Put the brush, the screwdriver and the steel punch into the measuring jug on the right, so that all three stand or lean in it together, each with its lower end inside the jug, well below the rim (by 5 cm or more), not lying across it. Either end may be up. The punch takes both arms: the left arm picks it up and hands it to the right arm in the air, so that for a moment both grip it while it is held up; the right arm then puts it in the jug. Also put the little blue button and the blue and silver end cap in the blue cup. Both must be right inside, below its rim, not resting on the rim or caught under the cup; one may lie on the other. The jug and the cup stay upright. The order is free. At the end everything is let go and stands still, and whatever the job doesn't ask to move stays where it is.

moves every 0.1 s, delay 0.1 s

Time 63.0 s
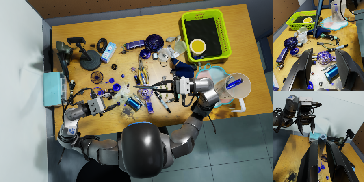C581 R515645276400508502500476597011e572676256 L481664268587534536533515407034e429677226

R536507513505523494490
R536506512505523494490
R537506512504523494490
R537506512503523494490
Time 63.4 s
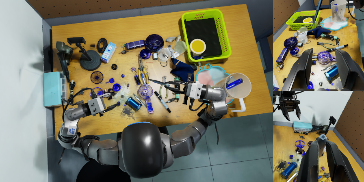C581 R527648280405514528523470593011e578677247 L481664268587534536533515407034e429677226

R538506512503524493490
R539506511502524493490
R540505510502524492490
R541505509501523492490
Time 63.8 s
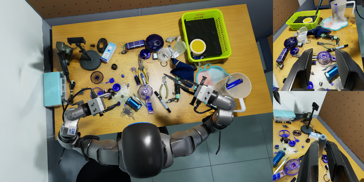C581 R540651283417521552544465583011e582677239 L481664268587534536533515407034e429677226

R542505509500523492490
R544505508500524492490
R545505507500524491490
R546504505499523490490
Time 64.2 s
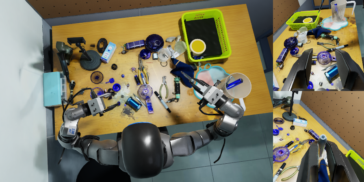C581 R554653286436528571561461570011e584676232 L481664268587534536533515407034e429677226

R546504504498522489490
R532502503498515493490
R533502503498515493490
R538503502497517492490
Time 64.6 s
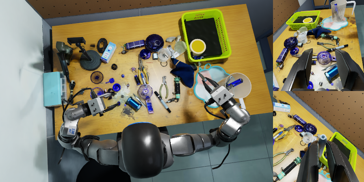C581 R565655286453535581569456558011e586674226 L481664268587534536533515407034e429677226

R533503501497515493490e504489483
R534502501497515492490e503487484
R537502500496516490490
R539503500494519488490
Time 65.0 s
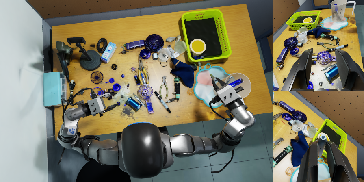C581 R577657287472543586574453548011e587670222 L481664268587534536533515407034e429677226

R539502500494521487490
R535502501494518489490
R532503502495514491490
R528503503497511493490
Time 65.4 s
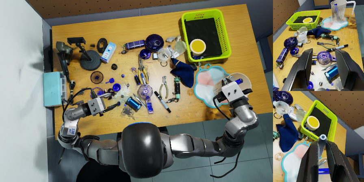C581 R588658287494552586576447537011e587666219 L481664268587534536533515407034e429677226

R523503502497508494490
R516502501497506495490
R514501501498505496490
R513501501499504497490
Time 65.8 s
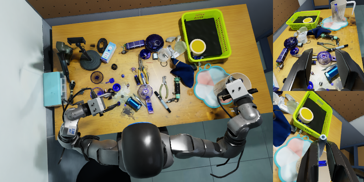C581 R593659287501554584576445534011e587665219 L481664268587534536533515407034e429677226

R513502501499504497490
R513502501498504497490
R514502500498504497490
R514502500499504497490
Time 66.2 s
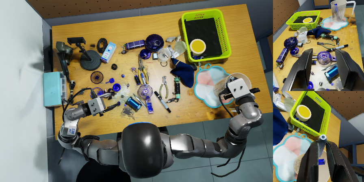C581 R596660288503554584576444533011e587665219 L481664268587534536533515407034e429677226

R510501500499503497490
R507500500499502497490
R505500499499502498490
R504499499499502497490
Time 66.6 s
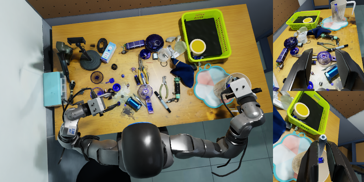C581 R598660288504554584576444532011e587665219 L481664268587534536533515407034e429677226

R504499499499502497490
R504500499499502498490
R504499499
R504499499499502498490
R504499499499502498490
R504499499499502498490
R504499499499502498490
R504499499
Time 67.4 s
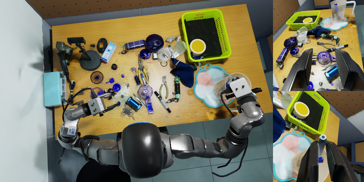C581 R598661288505555583576443533011e587664219 L481664268587534536533515407034e429677226

R503499500
hold
hold
hold
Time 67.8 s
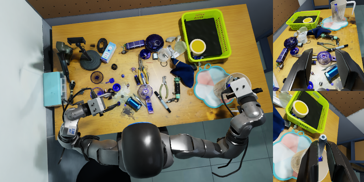C581 R599661288506555583576443532011e587665219 L481664268587534536533515407034e429677226

hold
R506501500501503502490e500502501
R521508502504511510490e499508503
R539522503506522520490e498515507
R554543502504531529490e497522511
R554564500500536533490e495524515
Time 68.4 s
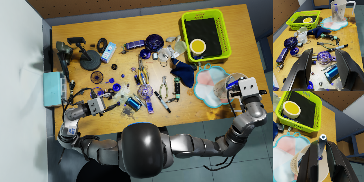C581 R611665289516550585590457509011e587669221 L481664268587534536533515407034e429677226

R545580498494535533490e494524519
R529587495488531530490e492522519
R513577496487523524490e493516518
R503553496489514515490e495510512
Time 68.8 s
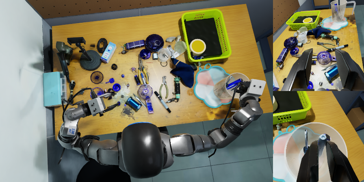C581 R624692288528564571595490471011e585676227 L481664268587534536533515407034e429677226

R498528498493506507490e498504506
R495509501497500503490
R495502503
R495500504
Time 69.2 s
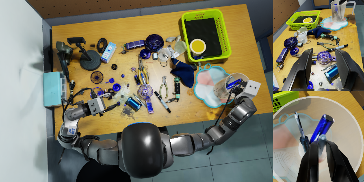C581 R625700286528571565594495465011e584678229 L481664268587534536533515407034e429677226

R495498504
R494497505
R494497505
R494498505
R494497505
R494497505
R494497505
R494497505
R495497505
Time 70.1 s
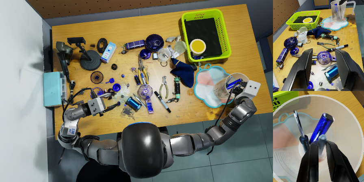C581 R625700286528571565594495465011e584678229 L481664268587534536533515407034e429677226

R496498504
R497499503
R498499502
R498499502
R498499502
R498499502
R498499502
R498499502
R498499502
R498499502
hold
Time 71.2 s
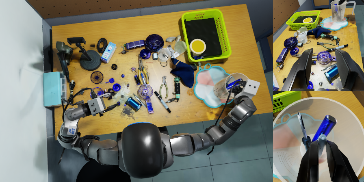C581 R624700287527571565594495467011e584678229 L481664268587534536533515407034e429677226

hold
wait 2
R500500500500500499520
R500500500500500499520
R500501499500500500515
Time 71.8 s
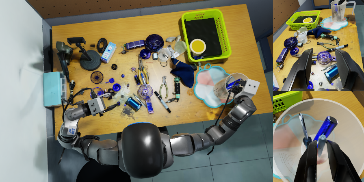C581 R623699288527570566595494468028e584678229 L481664268587534536533515407034e429677226

R501502498
R501502498
R501502498
R501502498
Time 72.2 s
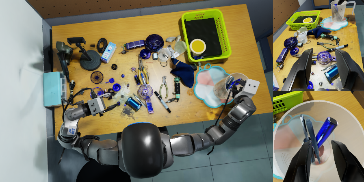C581 R623699288527570566595494468029e584676229 L481664268587534536533515407034e429677226

R499482494
R498461489
R496447486
R494447485500502503500
R495469489501502503500
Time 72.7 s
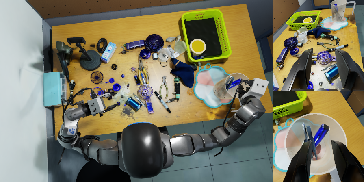C581 R623682284528570566594492468029e587669228 L481664268587534536533515407034e429677226

R498490494501502503500
R500502497501501503500
R501502497
R501502497
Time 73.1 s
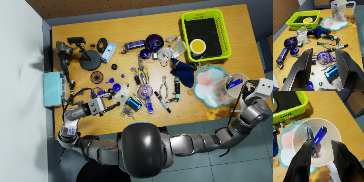C581 R622678283527570566595494468029e587665228 L481664268587534536533515407034e429677226

R502502498
R502502498
R502502498
R502503498
R502502498
R502502498
R502503498
R502502498
R502502498
R502502498
R502502498
R502502498
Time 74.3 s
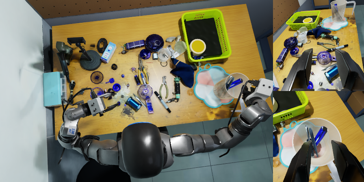C581 R622678283527570566594494468029e587665228 L481664268587534536533515407034e429677226

R501502498
R501501499
hold
hold
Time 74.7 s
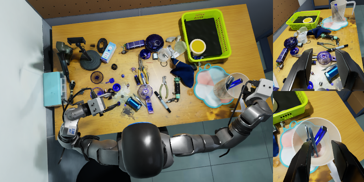C581 R622678283527570566594495467029e587665228 L481664268587534536533515407034e429678227

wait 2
L499500504500498498500e501502501
L495502516498493495500e503506505
L489506533494487491500e506511510
L483516550489480489500e510515516
L480530562484476489500e514519520
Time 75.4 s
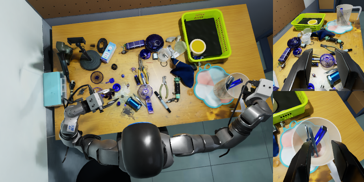C581 R622678283527570566594495467029e587665228 L479665278585527545546506411034e431681230

L482548568480473492500e518520523
L487566568476472497500e522520525
L495582560473474504500e526518526
L503591548472478512500e529515527
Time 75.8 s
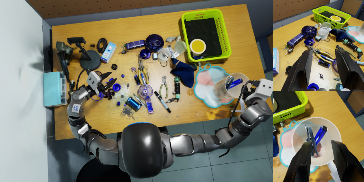C581 R622679283527570566594495467029e587665228 L475685301569536562571479433034e439688238

L508592534473483520500e531512527
L510585521477487526500e532508525
L509574511482491529500e530505521
L507557506487495528500e526503517
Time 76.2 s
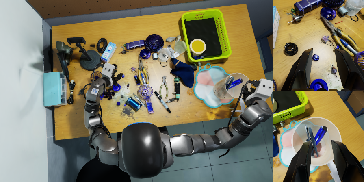C581 R622679283527570566594495467029e587665228 L480716310546569556586481453034e450692246

L504539503492498524500e521500513
L501521502496500517500e513499508
L499507502500501510500e506499504
L501498503502501504500
